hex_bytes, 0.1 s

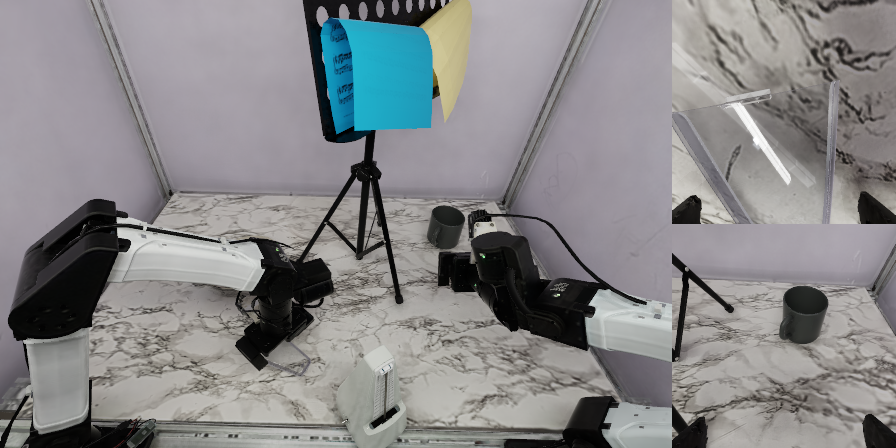R 271 460 460, 4 40 91, 100 -6 -1, 94. L -108 611 345, -8 100 4, 65 2 76, 94. Camera 633, 1 64 77, 100 -2 0

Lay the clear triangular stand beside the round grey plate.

8127A57927FC7BD7F8000802805801800800800000
